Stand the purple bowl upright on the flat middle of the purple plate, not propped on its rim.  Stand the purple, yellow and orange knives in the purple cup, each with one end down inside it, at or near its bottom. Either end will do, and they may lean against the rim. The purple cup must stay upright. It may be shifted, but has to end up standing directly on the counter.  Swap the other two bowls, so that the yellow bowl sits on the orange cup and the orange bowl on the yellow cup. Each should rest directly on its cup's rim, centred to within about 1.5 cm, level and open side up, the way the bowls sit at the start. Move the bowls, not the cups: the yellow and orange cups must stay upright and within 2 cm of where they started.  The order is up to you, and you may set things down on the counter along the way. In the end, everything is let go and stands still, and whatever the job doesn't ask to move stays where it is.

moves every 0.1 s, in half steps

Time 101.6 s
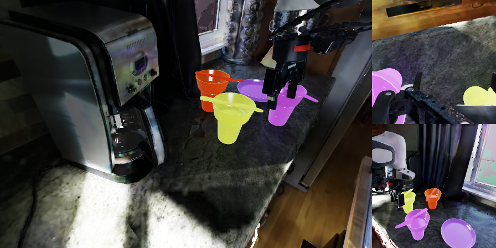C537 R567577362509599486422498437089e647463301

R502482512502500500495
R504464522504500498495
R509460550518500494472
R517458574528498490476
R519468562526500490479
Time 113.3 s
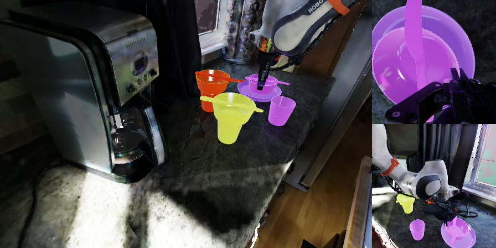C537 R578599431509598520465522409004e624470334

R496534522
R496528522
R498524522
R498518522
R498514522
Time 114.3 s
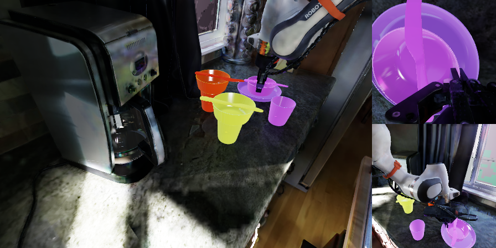C537 R578602432508598520465522409004e623471336

R498508514
R498508514
R498510514
R498510514
R498510512
R498510512
R498508514
R498508514
R498508514
R498508512
R498510512
R498510510
R496508510
R496506508
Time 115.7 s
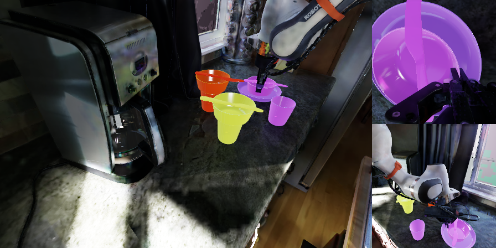C537 R578602433509597521465522409004e622471337

R496506508
R498506508
R498506506
R498506504
R500508500
R500508500502500500528
R500506500502502500528
R500506500502502500526
R500506498500502500517
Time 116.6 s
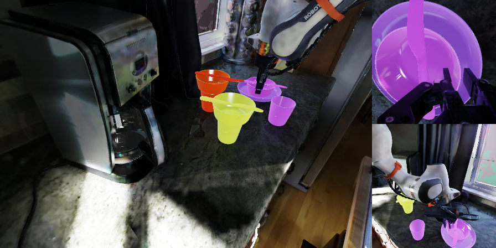C537 R578602433509597521466523409028e622471337

R498486494500502500508
R496468490
R494452494496502494500
R492442494490500490500
R488440502478500480500
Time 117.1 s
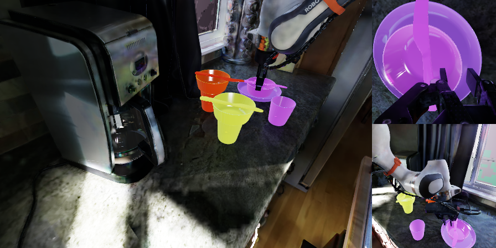C537 R578597434512597519466522409032e623471336

R484446512470498474500
R478458524462498470500
R472474536460498468500
R472496532468498476500
R468508534470498478500
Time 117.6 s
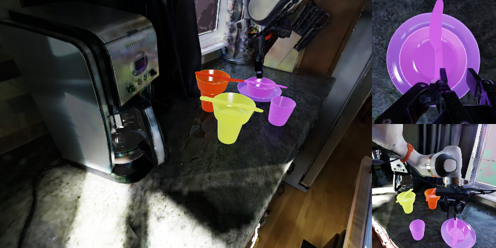C537 R577587437528596502470511405032e617475342

R470510530472498482500
R472504526474498482500
R472502522478500486500
R474502518484500492500
R476504516488500494500
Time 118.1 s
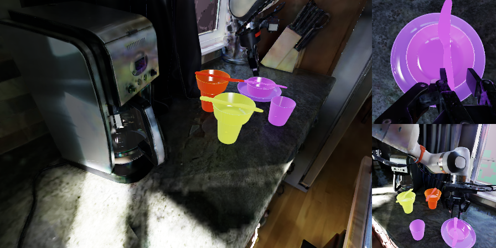C537 R576587442537593493471504404032e611483351

R478504514488500496500
R480502514490500496500
R482502512490500498500
R484504506492500500500
R486506502492500500500
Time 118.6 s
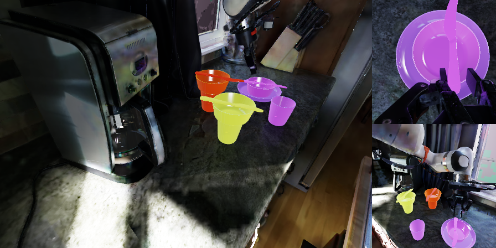C537 R574587445539592491472503404032e608487355

R490506498492502500500
R490506494492502500500
R492506494494502502500
R492506494494502502500
R492506492494502502500
R492506492494502502500
R492506494494502502500
R492504494494500502500
R492504494494500502500
R494506494494502502500
R494506492494502502500
R494506492494502502500
R494506492
R494506492
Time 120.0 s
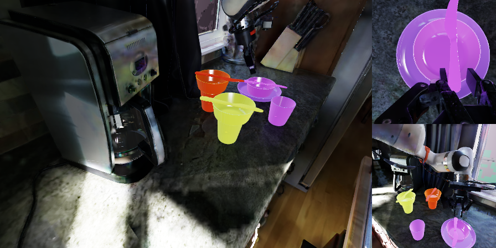C537 R573587446539591490472502404032e607488355

R494506492
R494504496
R496504498
hold
hold
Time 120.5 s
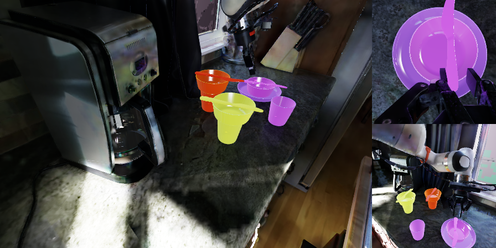C537 R573587445539591488471500404032e607489356

hold
hold
hold
R510520498
R520540494
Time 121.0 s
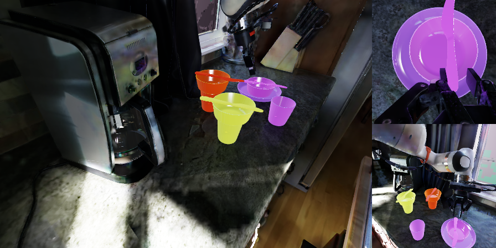C537 R573588445539591487471499404032e607489356

R524552492500498500500
R524556492
R520550492
R518540494
R514528496504496502500
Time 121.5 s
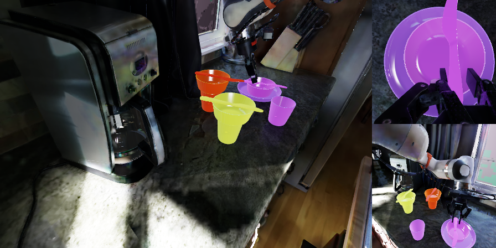C537 R577596444539591485471497404032e607490357

R512522498506496502500
R510518498506496500500
R510514498506498500500
R510512498
R508510500506498500500
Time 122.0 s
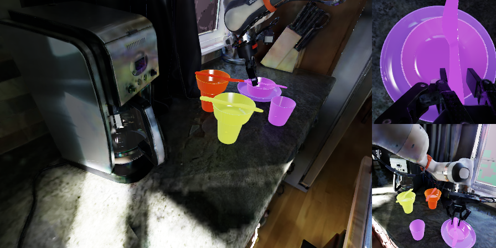C537 R577599443539591485471497404032e607490357

R508508502506498500500
R508506502506498500500
R508506502506498500468
R506504502506498500468
R506504502506498500471
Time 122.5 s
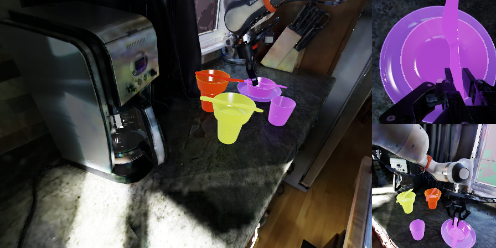C537 R578599443539591485471497404019e607490357

R506504502506498500480
R506492502506498500483
R506478502506498500483
R506456502506498500483
R506436502506498500490
R508442500
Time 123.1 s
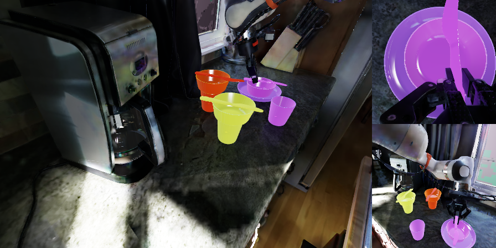C537 R577595444538592487471498404017e608489357

R510456496
R512474494
R512486494
R512490492
R512490494
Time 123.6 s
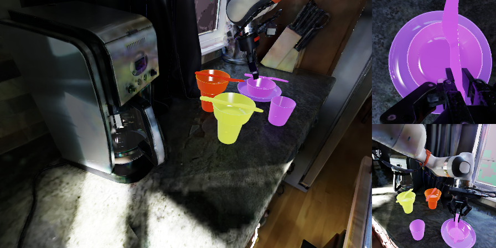C537 R577592444538592487471499404017e609488355

R510490494
R510490494
R510490494
R508492494
R506494494
R504496494
R502498496
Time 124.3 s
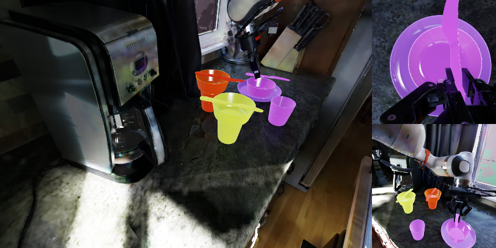C537 R578591444539591488472499404017e609487355

hold
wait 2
R492490482500498506490
R486482466502496512490
R479464450504492528490
R471450438504490542490
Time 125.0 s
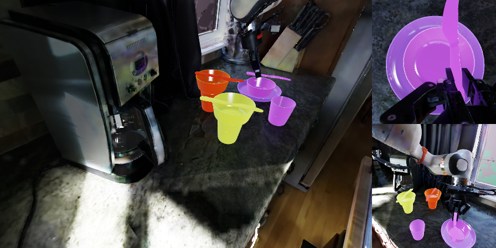C537 R577588440535593489475499403017e612483351

R473440428505490554490
R481436424507490560490
R489436422507490562490
R493438422507490562490
R497440424509490560490
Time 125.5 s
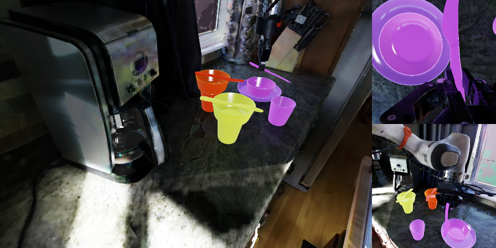C537 R574577428503600492484493402017e625470334

R499442426509490560490
R503444430509490560490
R507444432511492560490
R513446438511492558490
R515446440511492558490
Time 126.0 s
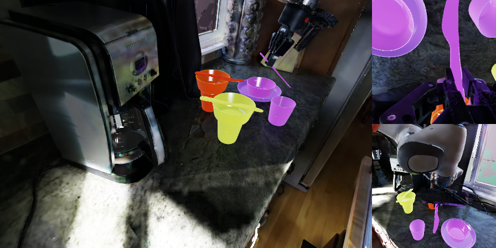C537 R574567415469595493495491401017e638464316

R519448442511494558490
R519448444513494558490
R521452446513494558490
R521454446511494558490
R513460444509494552490
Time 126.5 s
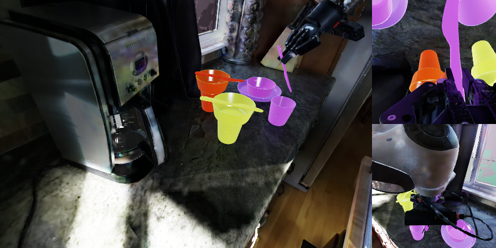C537 R579561405442581493504494400017e649463303

R505464444506494544490
R491472448506498530490
R480480452504500518490
R474498458502502512490
R474514464502504508490
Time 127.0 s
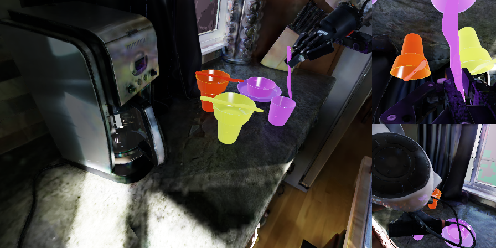C537 R578559392429570491509496401017e657466294

R482544484504506506490
R488562500504508504490
R494568514504508502490
R496550522504508502490
R498544528504506500490
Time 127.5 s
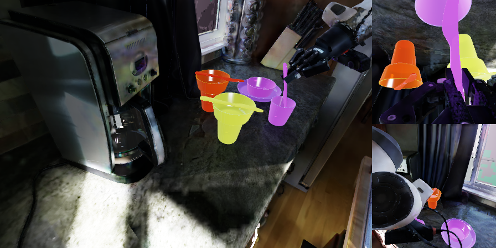C537 R577569388428569491510497401017e657465295

R498538532504506500490
R498536532504508500490
R498534532502508502490
R498528530502508502490
R500524530502508500490
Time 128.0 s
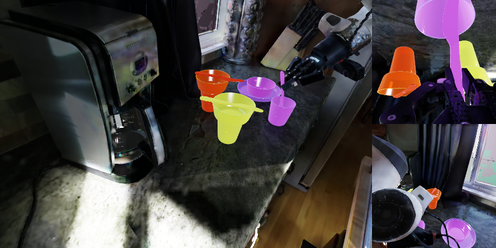C537 R576575388428568491510497401017e655465299

R500522532504508500490
R500522530504508500490
R500522530504508500490
R500520530502508500490
R500514530502508500490
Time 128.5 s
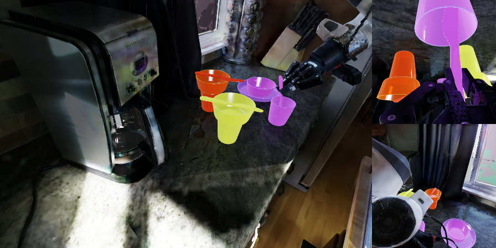C537 R576578388428568491510497401017e654464302

R500510530502506500490
R500506532504506500490
R500502532504508500490
R500500532504508500490
R500500532504508500490
R498500532504508500490
R498500532502508500490
R498500532502508500490
R500500532502508500490
R500500532502508500490
R500500532502508500490
R500500532502508500490
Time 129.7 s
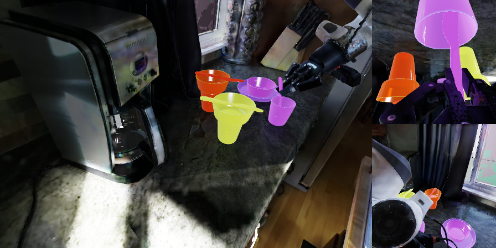C537 R577579388428569491510497401017e653464303

R500500532502508500490
R498500528502506500490
R498500522
R496502514
R498502508
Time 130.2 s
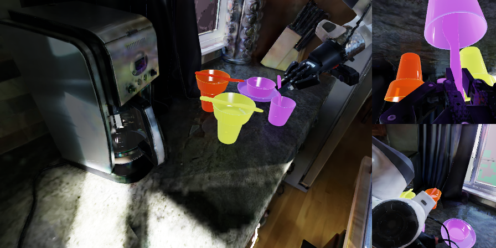C537 R577579391428569493507497400017e653464304

R498500506
R498500504
R498498504
R500498504
R500498504
R500498504
R500498504
R500498504502500500517
R500498504502500500517
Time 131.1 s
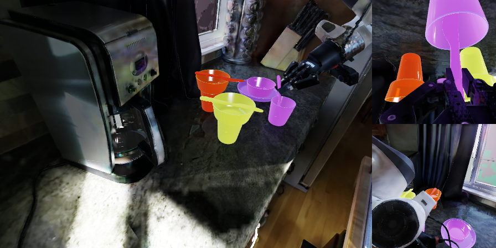C537 R577579391428569493507498400017e652464304

R500498504502500500517
R500498502500500500509
R514478502
R528460502
R528440498498504490500
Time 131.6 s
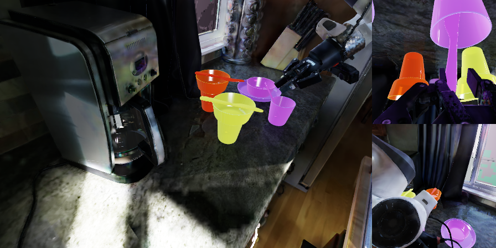C537 R578578393428569495506499400034e653464303

R526424490496506480500
R496428476492510466500
R468442462490512456500
R448464455489514448500
R442484457489516444500
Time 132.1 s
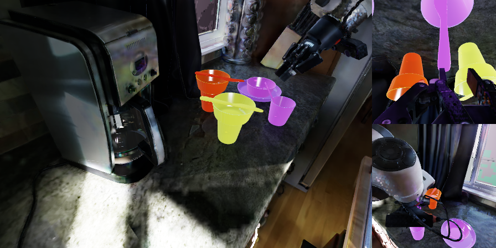C537 R572567389444582494501494400034e653465294

R444496467491518440500
R446500475491520440500
R446504481491520440500
R446508481489520438500
R446508483487520438500
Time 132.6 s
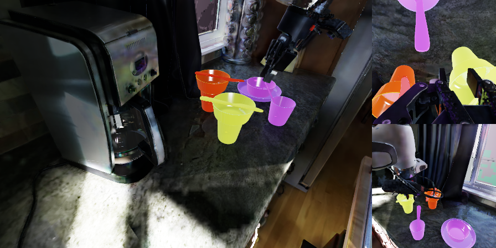C537 R559566382474596495490493401034e644464295

R444508485487522438500
R442506487487522438500
R440504489489522438500
R438502491489522436500
R436500493489522436500
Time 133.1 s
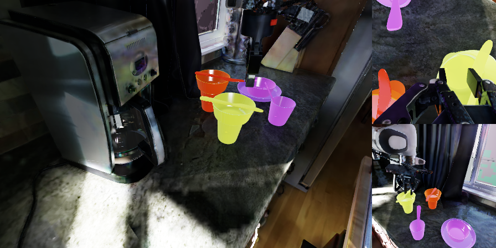C537 R546567375508599490479492403034e630464309

R432498495489522438500
R430498497491522440500
R448500503494518454500
R452500504496516458500
R460496504498514462500
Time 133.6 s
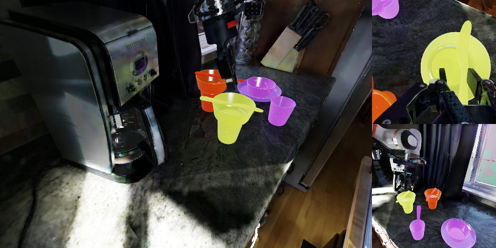C537 R535568371534593483469494405034e615471329

R464490502500514464500
R470488502502512470500
R474490502502510476500
R482492504504508482500
R486490506506506484500
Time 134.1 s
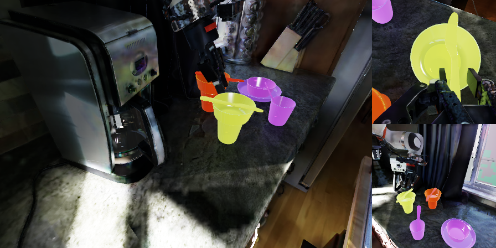C537 R529568369544587479465495406034e605479338

R490490506506506486500
R492488504506506486500
R492490504506506488500
R496490504506504488500
R500490508506504490500
